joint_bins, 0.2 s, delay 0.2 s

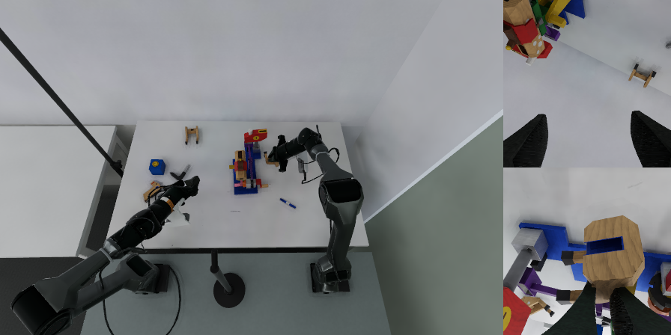R joints 9 118 -86 35 56 76, 427 -126 101, 17 51 -84, -98 0 -20, 15. L joints -38 52 -30 49 19 88, 263 163 216, 82 -30 -48, 2 86 -51, 65. Camera -120 -36 980, 50 -1 -87, 0 -100 1

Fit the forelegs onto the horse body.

129 122 135 117 114 112 0 128 128 128 128 128 128 178
